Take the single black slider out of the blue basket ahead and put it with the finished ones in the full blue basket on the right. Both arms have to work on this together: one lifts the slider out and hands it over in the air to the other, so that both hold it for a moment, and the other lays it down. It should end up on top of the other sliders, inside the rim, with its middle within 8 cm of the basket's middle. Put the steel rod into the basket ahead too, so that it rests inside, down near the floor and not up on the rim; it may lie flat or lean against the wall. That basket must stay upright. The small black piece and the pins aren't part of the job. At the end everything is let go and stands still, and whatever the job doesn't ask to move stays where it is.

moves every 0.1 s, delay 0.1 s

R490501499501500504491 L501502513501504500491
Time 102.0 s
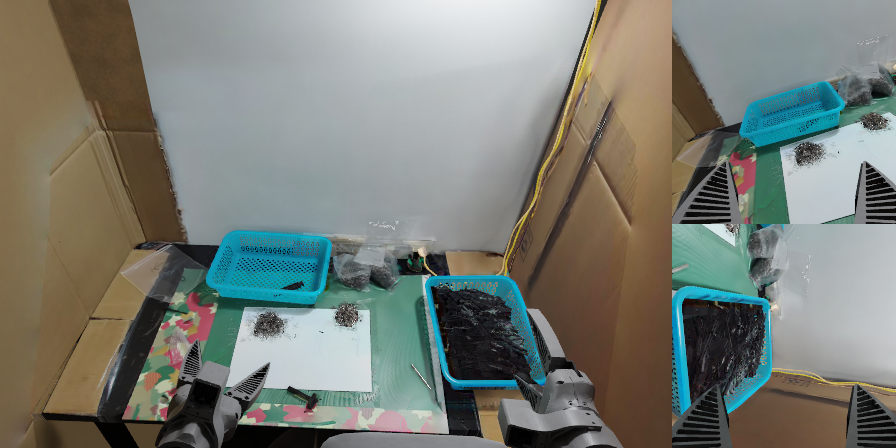C540 R583665371504532595502405532119e600626208 L456675372505541591595526483119e461634210

R479502497501499507491 L502505526502508500491
R472502498501499509486 L504503536501511502486e452549536
R466501499502498511491 L505502539499514504491e441550547
R476499501503499508500 L506499530498512504500
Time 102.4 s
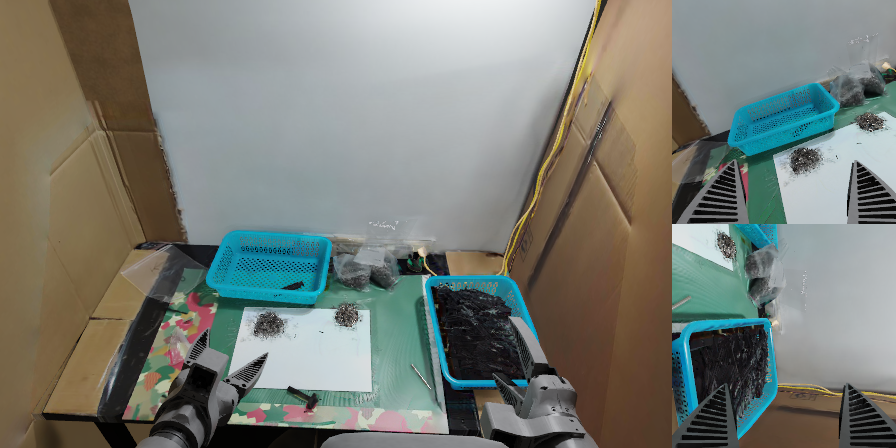C540 R574666370499531595512406531102e598628207 L457678382516542590592528471102e452647220

R474502503502499509490e486513501 L505498530497510505491
R468504505502499511490 L505502532495511507491
R475501505502499508500 L501499527497509506500
R476501507502499508491 L500498527496508506491
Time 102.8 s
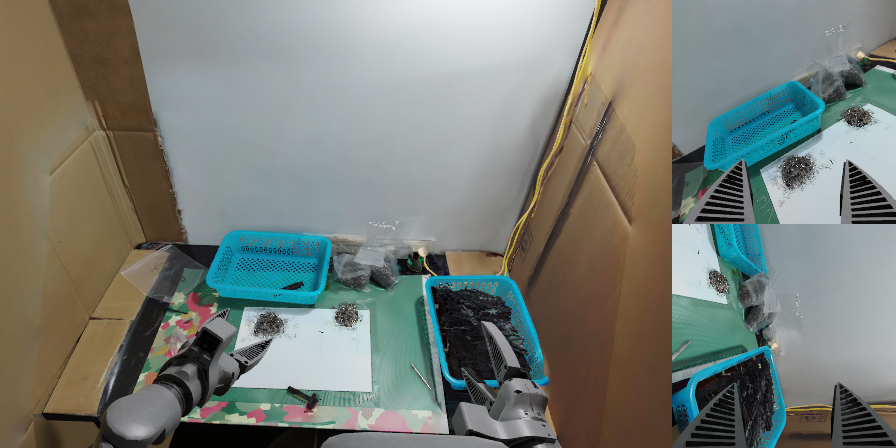C540 R562668371494528596524407529088e593633208 L460680392526549583584532455090e434659241

R469503509502498511490 L503503530493509508491
R475503509502499509500 L502499527495507507500
R476503511502499509491 L500498527495506508491
R470505514502498511491 L502502530492507509491
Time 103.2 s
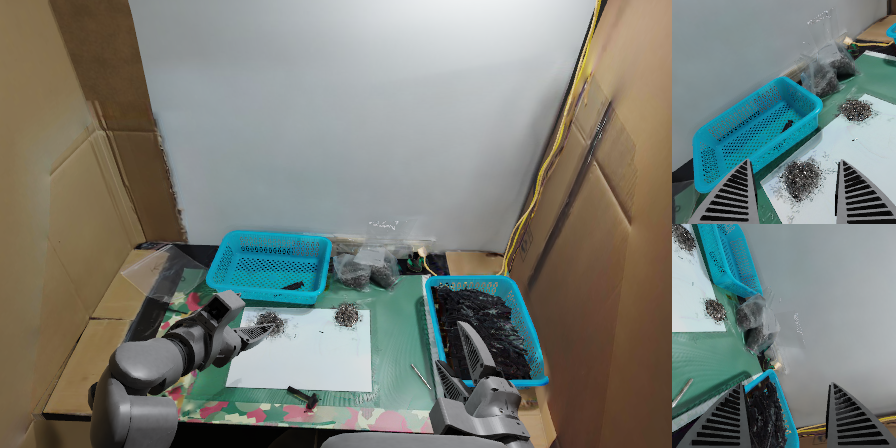C540 R550670375488525596537411527073e587640211 L462682403531559574574535442075e418660266

R476503512502499508500 L498499526494505508500
R477502515502499508490e481519511 L496497528494504508491
R473504519503499511490 L501502529491505509491
R478503516502499509500 L495497527494503508500e475464556
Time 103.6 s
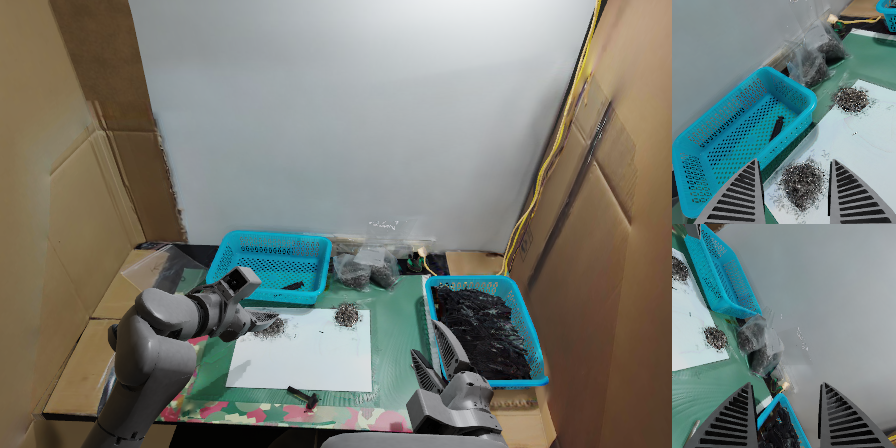C540 R540673381483520597549416525057e581648217 L466686412530572563564534431061e407652291

R479504517502499509491 L493494529494502508491e480457556
R474506521502498512490 L497501529490502510491
R479504518502498509500 L492493528494500508500
R480503520502499508494 L492489530494500507491
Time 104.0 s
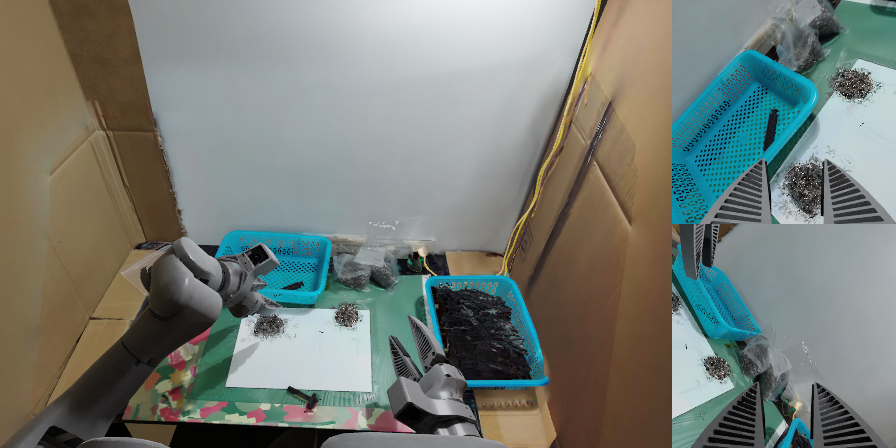C540 R533676387480516597558422525047e576655223 L466688419524581554558533425051e403638313

R476506523502499511494 L500500528489501507491
R481503520502499509500 L496491529494499506500
R482503521502498509500 L499490529494499505496
R478506526503498511500 L502501526489500507500
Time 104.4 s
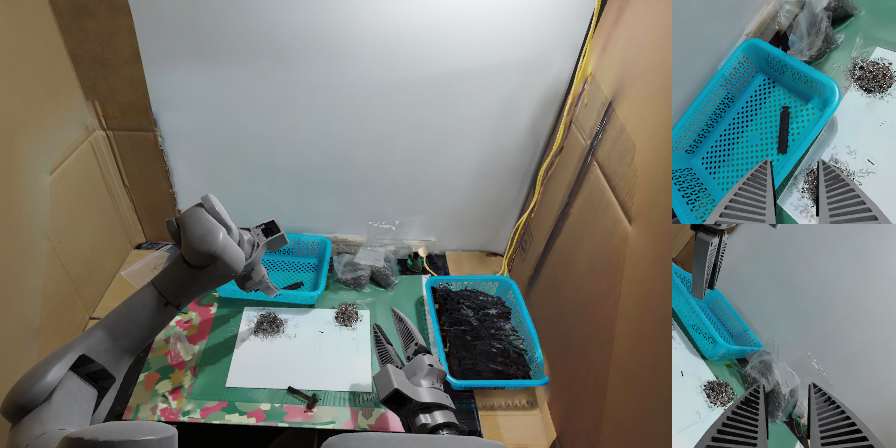C540 R525679395477511597567430524040e571661231 L466691428516590542553528420041e408626331

R484504522503499509500 L499492526493498506500
R485502520501499505500 L499486527495498504500
R485503520 L502499519492499504500
R487503519501500502500 L502496520494499504500
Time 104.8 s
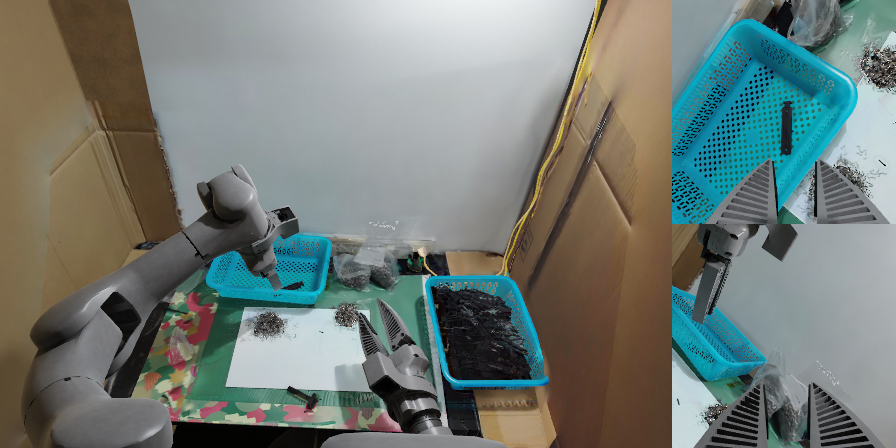C540 R519681404474506596573436523040e567666239 L466694434508596528551521417038e416613346

R490504516 L503495517495500503500
R493500509 L503495510497501501500
R496498504 L503497510497500501500
R498498501 L502503507495500502500e521479514
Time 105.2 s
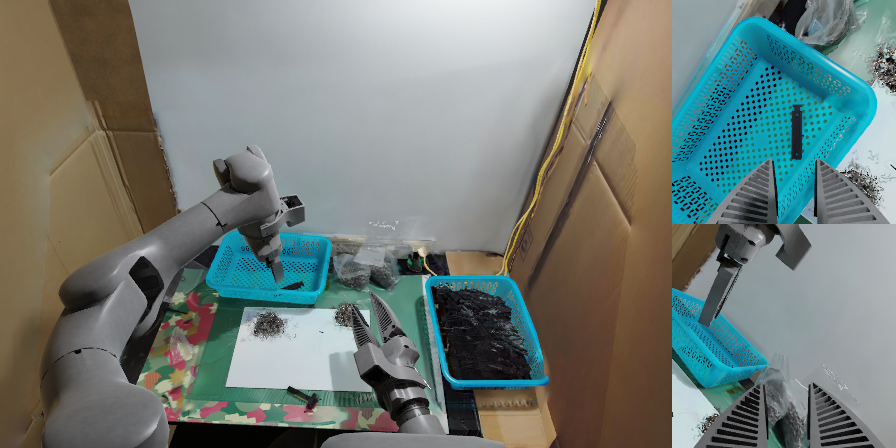C540 R516683409475505597574436523040e565668245 L466694439503598522551517416038e425604353

R498499500 L503501509495500502500e522477514
R498498500 L501495513498500502500
R498498500 L503497509498500501500
R498498500 L503501504497501500500
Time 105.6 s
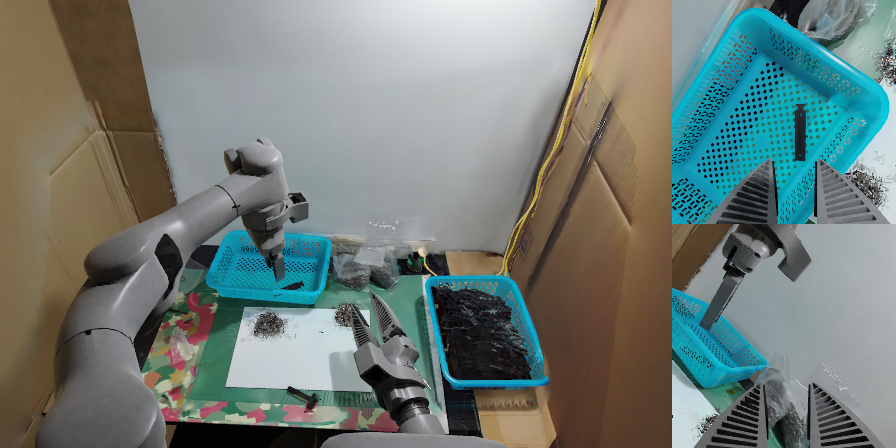C540 R516683409475505597574436523040e565668245 L467695442500599515551513415038e435597358

R498499500 L503501504497501501500e518484507
R498499500 L502501504497500501500e522482507
R498499500 L501494510
R498499500 L502496506
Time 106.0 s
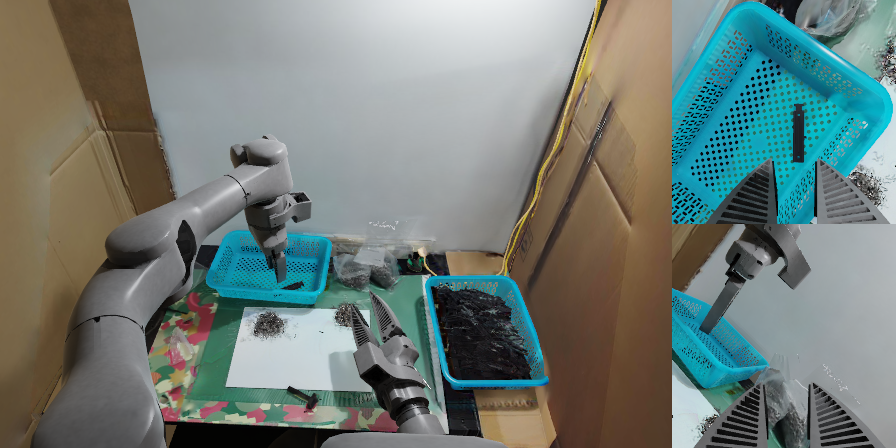C540 R516683409475505597574436523040e565668245 L467696444499599511551510415038e441593360

R498499500 L502500501e507496502
Le506496501
L499497503
L500498502
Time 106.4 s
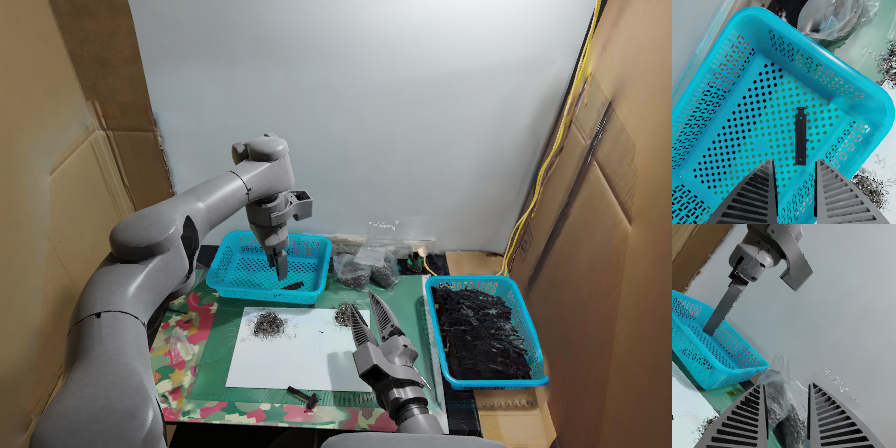C540 R516683409474505597574437523040e564668245 L467697444499599511551510414038e442592360

hold
hold
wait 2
L500502499499500500500
L500504499
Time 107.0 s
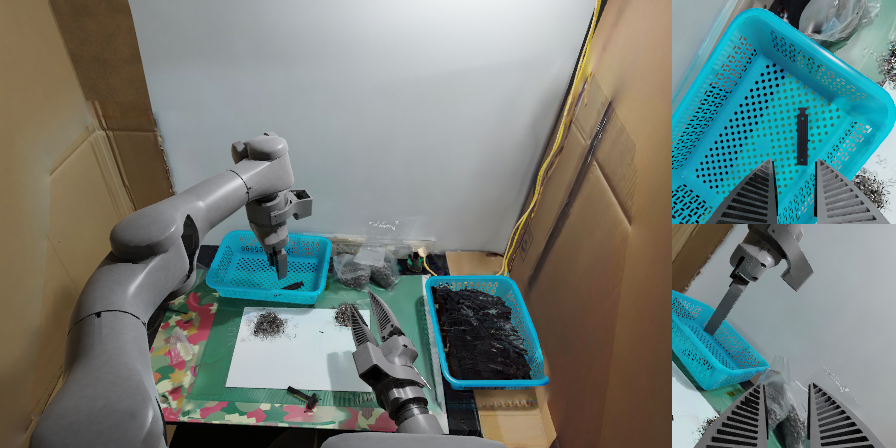C540 R516683409474505597574437523040e564668245 L467697444499599511551510414038e443591360

L500504499
L500505498e504493501
L500506498e505492501
L498499504
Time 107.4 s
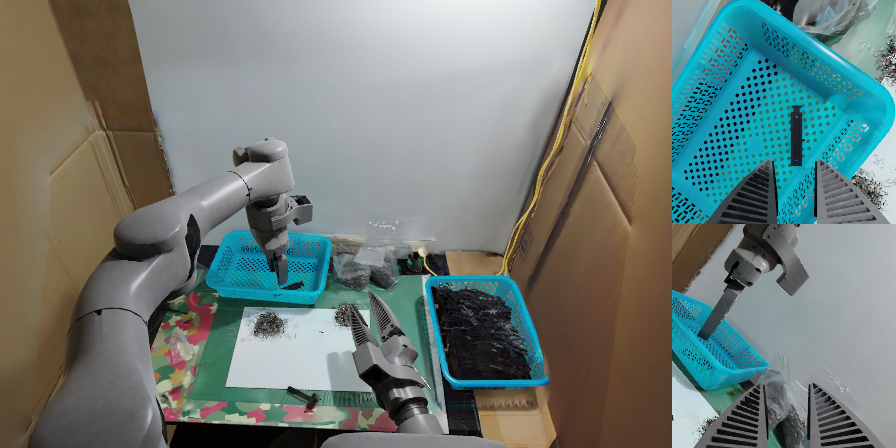C540 R516683409474505597574437523040e564668245 L467699443499600510551509414038e444591361

L499502502
L499504500499500500500
L500506499e508498502
L501506499
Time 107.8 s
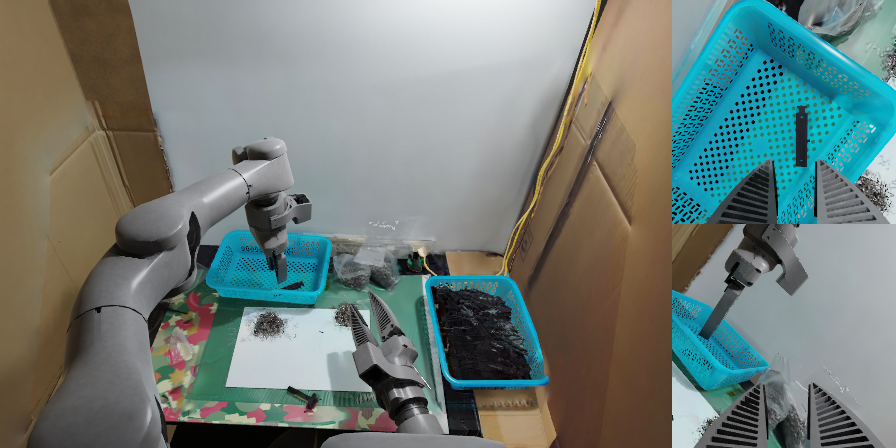C540 R516683409474505597574437523040e564668245 L467700443499600510551509414038e445590361

L500502502
L500503500
L500505499
L501506499499500499500e508498501
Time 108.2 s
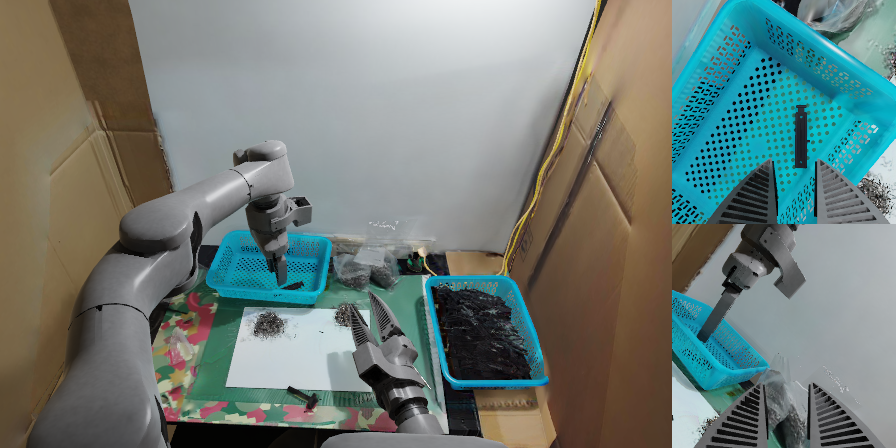C540 R516683409474505597574437523040e564668245 L467702444498600510551509414038e446589361

L501507500e510498502
L500501504
L500503501
L500505500
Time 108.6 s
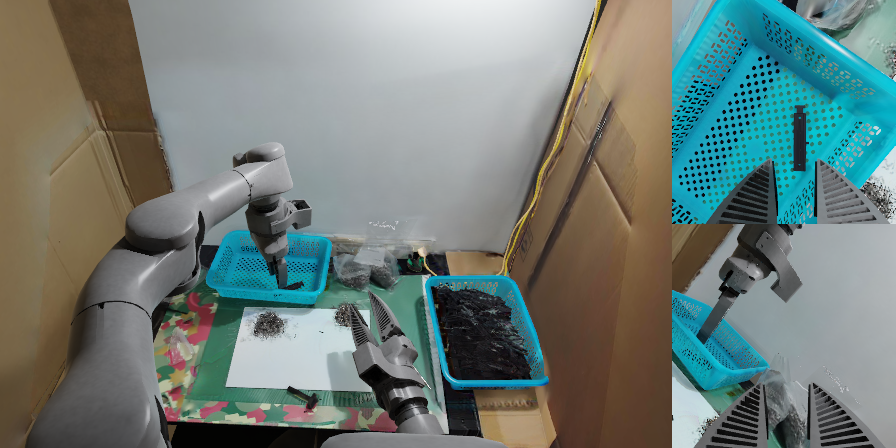C540 R516683409474505597574437523040e564668245 L467704444499600509551508414038e448589361

L500506499
L501506499
L501506500e508501501
L501506500e509501501
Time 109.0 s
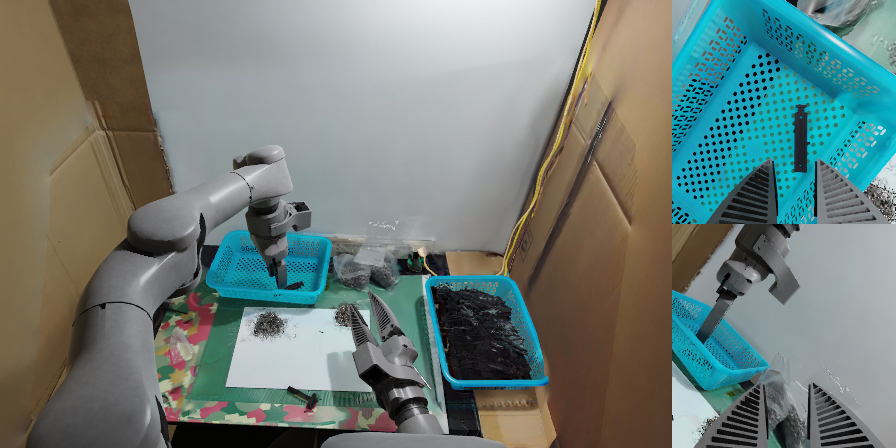C540 R516683409474505597574437523040e564668245 L467706443499600509551508414038e449590361

L500502503
L501503501
L500505500
L500507499
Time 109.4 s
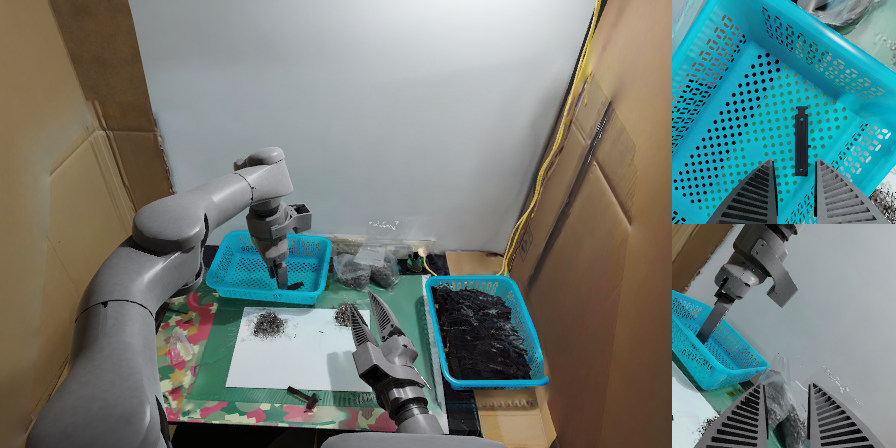C540 R516683409474505597574437523040e564668245 L467707444499600509551508414038e450590362

L501507499
L501506499
L501506500
L501506500e508504501
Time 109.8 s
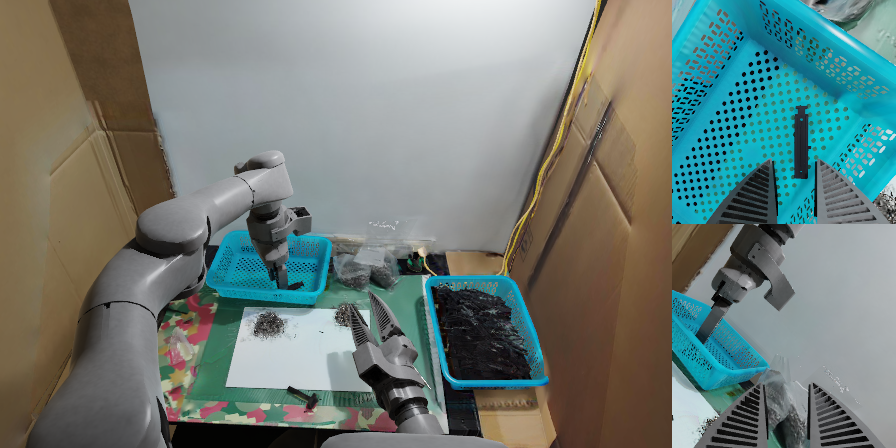C540 R516683409474505597574437523040e564668245 L467709444499600509551508414038e451591362

L501507500
L500502501
L500503501
L500505500e506505501
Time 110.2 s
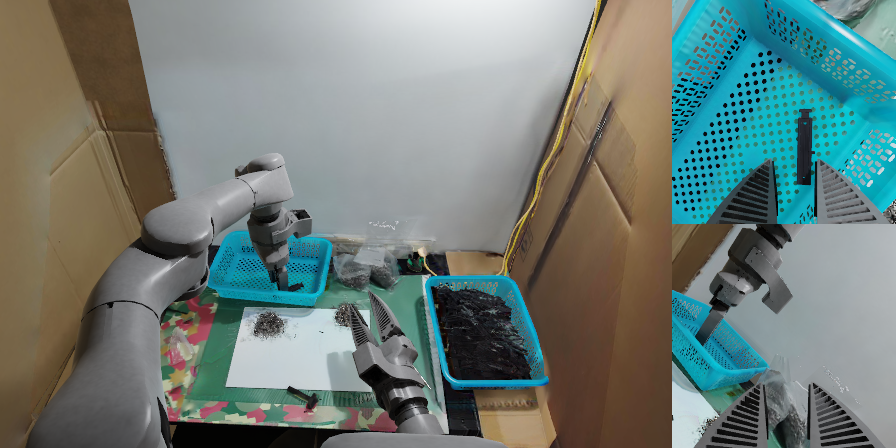C540 R516683409474505597574437523040e564668245 L467711444499600509551508414038e453592362

L501505499
L501505499
L500505499
L500505499
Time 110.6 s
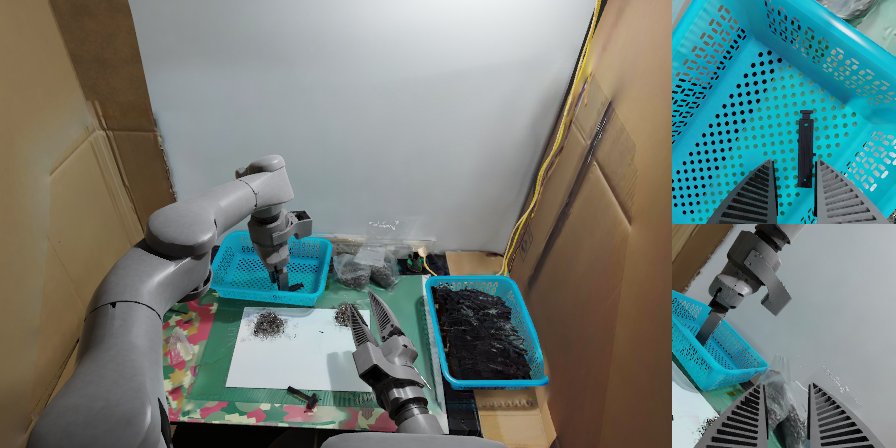C540 R516683409474505597574437523040e564668245 L467712444499600509551508414038e454592362

L500504499
L500504499
L500504499
L500504499
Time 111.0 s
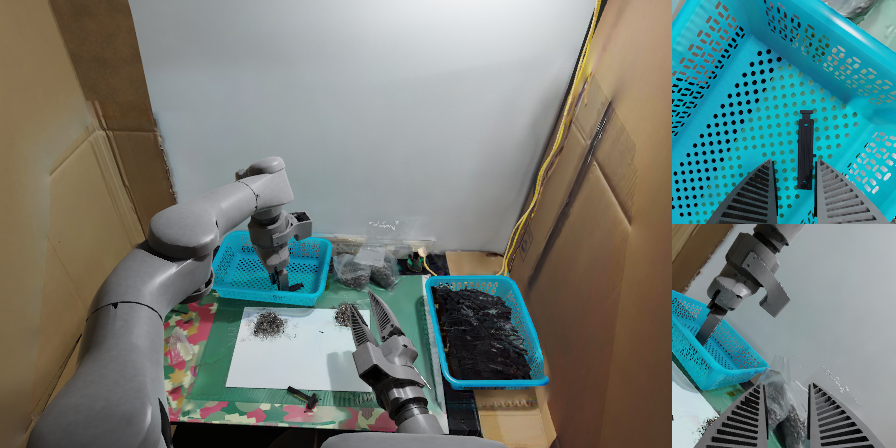C540 R516683409474505597574437523040e564668245 L467713444499600509551508414038e454593362

L500504499
L500504499
L500504499
L500505499
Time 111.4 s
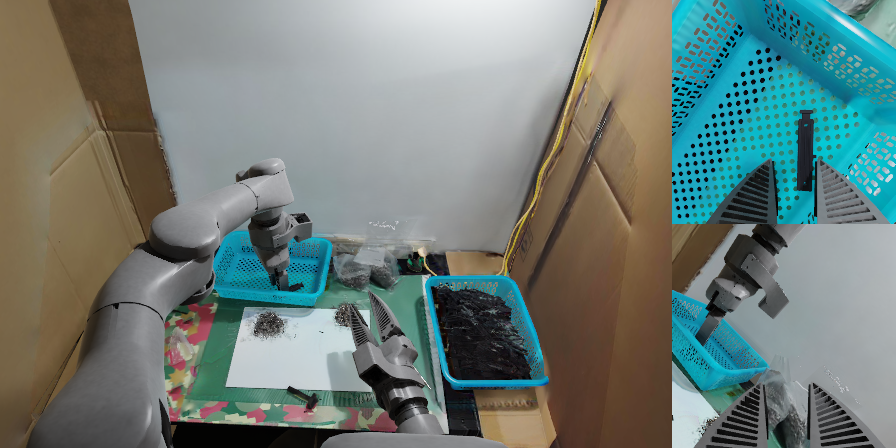C540 R516683409474505597574437523040e564668245 L467714444499600509551508414038e454593362

L500500500
hold
hold
hold
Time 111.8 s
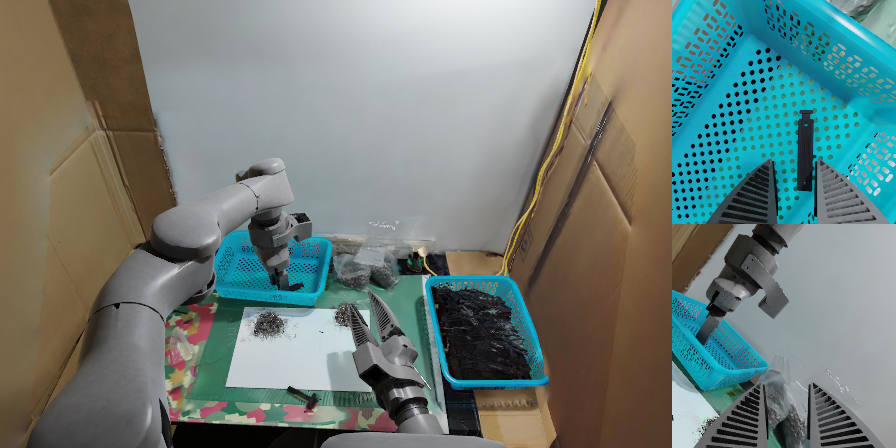C540 R516683409474505597574437523040e564668245 L467714445499600509551508414038e454593362

L500500499500500500491
L500500499500500500491
L500501499500500500487
L500501499500499500491
L500501499500499500493
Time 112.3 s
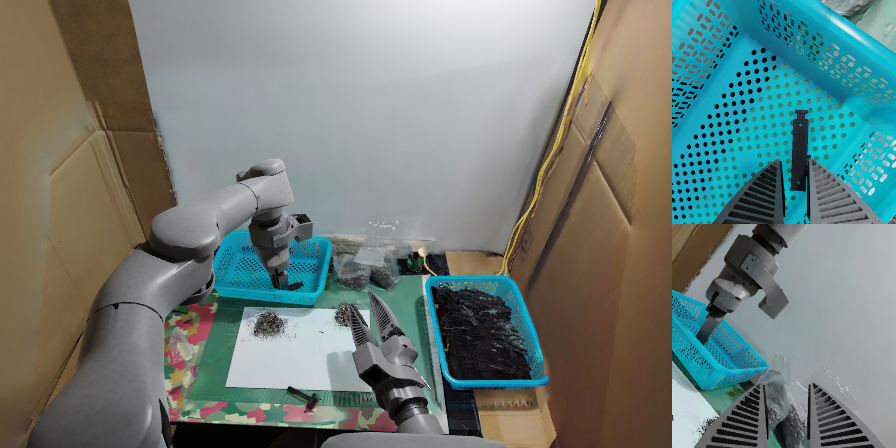C540 R516683409474505597574437523040e564668245 L467714444499600509550508414019e454593362

hold
hold
hold
hold
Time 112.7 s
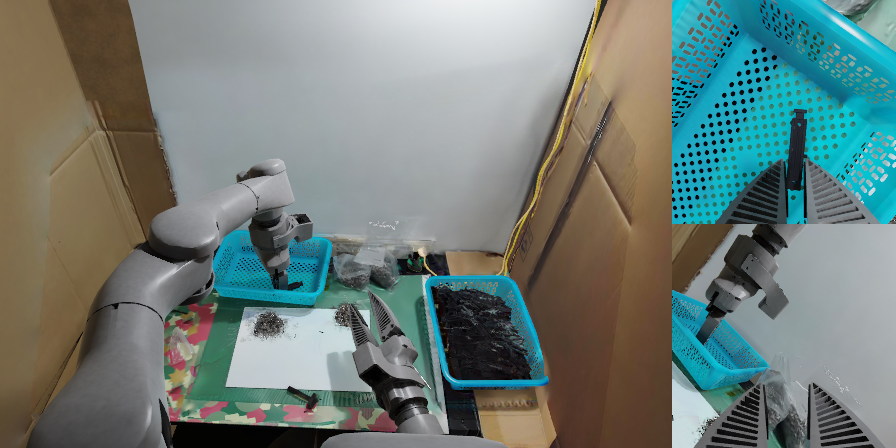C540 R516683409474505597574437523040e564668245 L467714444499600509551508414016e454593362

hold
L500501500500500500483
L500500500500500500483
L500500500500500500488
